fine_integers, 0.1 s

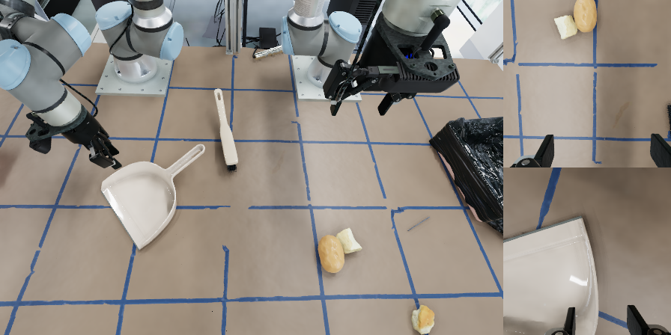R 449 -313 93, 5 22 -97, -91 -39 -13, 49. L 500 239 357, 0 2 -100, 2 -100 -2, 88. Camera 818 18 705, -49 6 -87, 2 100 6
44882,-31306,9287,-24508,16024,1206,4942,49979,23907,35719,-31209,-237,23,8760

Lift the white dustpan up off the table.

45125,-30288,4970,-24644,16050,1382,4960,49979,23907,35720,-31209,-237,22,8760
